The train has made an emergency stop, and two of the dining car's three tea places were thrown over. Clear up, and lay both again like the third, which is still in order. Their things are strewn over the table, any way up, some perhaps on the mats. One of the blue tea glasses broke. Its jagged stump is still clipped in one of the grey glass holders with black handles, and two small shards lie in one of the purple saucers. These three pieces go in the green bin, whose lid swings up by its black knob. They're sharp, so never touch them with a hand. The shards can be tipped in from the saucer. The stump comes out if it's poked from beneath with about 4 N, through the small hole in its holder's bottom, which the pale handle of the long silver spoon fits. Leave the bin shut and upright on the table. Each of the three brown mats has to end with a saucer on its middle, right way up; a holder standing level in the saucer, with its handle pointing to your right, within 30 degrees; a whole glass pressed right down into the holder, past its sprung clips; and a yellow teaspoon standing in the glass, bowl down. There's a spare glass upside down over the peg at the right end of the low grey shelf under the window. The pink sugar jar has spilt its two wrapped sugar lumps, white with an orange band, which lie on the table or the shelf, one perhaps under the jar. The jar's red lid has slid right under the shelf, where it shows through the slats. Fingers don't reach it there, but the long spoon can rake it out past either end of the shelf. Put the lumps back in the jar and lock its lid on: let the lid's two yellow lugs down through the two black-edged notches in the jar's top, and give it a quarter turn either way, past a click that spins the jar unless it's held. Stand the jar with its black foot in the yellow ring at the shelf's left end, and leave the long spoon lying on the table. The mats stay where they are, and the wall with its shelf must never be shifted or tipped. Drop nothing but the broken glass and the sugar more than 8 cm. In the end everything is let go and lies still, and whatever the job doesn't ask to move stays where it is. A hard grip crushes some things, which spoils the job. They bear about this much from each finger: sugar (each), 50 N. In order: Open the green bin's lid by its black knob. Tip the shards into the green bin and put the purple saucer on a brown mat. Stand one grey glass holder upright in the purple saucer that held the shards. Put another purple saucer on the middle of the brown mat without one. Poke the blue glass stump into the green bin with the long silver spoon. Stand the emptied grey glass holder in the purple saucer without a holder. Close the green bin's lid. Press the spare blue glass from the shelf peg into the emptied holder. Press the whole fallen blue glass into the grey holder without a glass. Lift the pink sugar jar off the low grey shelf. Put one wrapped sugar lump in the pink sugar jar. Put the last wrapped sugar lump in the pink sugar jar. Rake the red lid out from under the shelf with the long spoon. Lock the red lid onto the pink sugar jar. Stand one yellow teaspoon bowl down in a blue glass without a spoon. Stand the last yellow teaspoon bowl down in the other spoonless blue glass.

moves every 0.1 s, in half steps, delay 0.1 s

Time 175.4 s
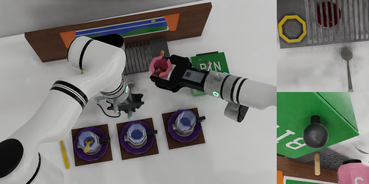C573 R511705326424550541451498413052e602640253 L494715303517598498598483512011e459622257

L499498504
hold
hold
hold
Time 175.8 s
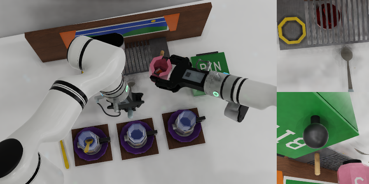C573 R511705326424550541451498413052e602640253 L494715303517598499598483512011e458622257

hold
L501506504506500501490
L501512506514500501490
L499520506518502501490
L495524505520502502490
L498526512524502502490
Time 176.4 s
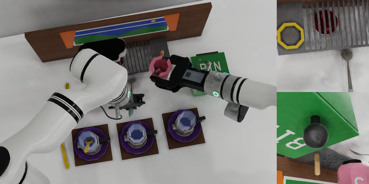C573 R511705326424550541451498413052e602640253 L495717305517598509598482510011e452626254

L497530516528502503490
L498530520528502503490
L498528520526502503490
L501526525522502500490
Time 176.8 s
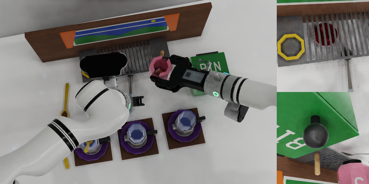C573 R511705326424550541451498413052e602640253 L494723310514595529598483506011e447632249

L505524527518502499490
L502520531516500501490
L502516531512500502490
L501512527508500501490
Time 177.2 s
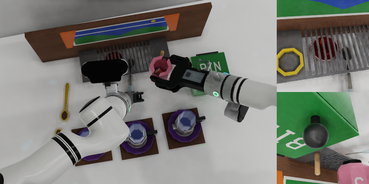C573 R511705326424550541451498413052e602640253 L494726317514590541599484503011e447636246

L500510524508500501490
L492506511
L484504499500498502490
L472502497e483490503
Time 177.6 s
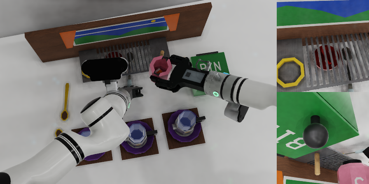C573 R511705326424550541451498413052e602640253 L493728321513588545599484503011e448637246

L468502496500498502490e479490502
L464498499501496504490
L462500497
L452504493499496506490
